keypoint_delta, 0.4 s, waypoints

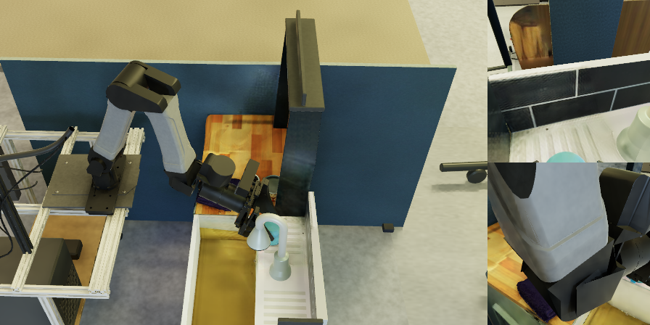R 71 1051 811, 91 32 -27, -28 0 -96, 59. Camera 1184, 0 71 70, 100 0 0

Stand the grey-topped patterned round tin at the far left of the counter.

R457468512498500495500500504
